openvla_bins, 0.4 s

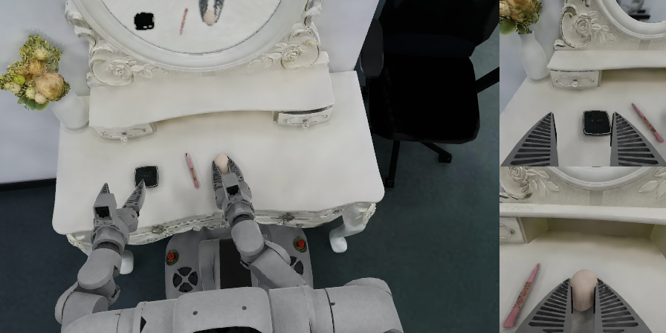R -84 -8 1314, -27 -64 72, 95 -29 10, 35. L -340 54 1179, -8 -56 82, 100 -10 3, 89. Camera 1237, -1 -37 -93

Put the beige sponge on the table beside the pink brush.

128 128 128 128 128 128 130 128 128 128 128 128 128 192
